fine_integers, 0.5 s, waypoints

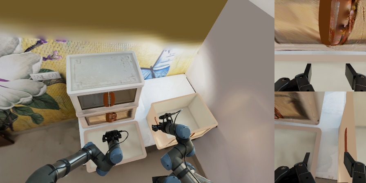R 392 -317 317, 48 24 -84, 32 -94 -9, 58. L 400 22 177, 74 14 -66, 18 -98 0, 58. Camera -12 3 1342, 56 -16 -81, -9 -99 13
39192,-31713,31744,-28287,-4248,-7980,5827,39973,2183,17715,-27855,-2568,-12589,5843

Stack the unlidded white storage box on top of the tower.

42865,-50436,34437,-27362,-3873,-11198,5808,41351,-13699,25124,-26952,-2790,-14014,5761
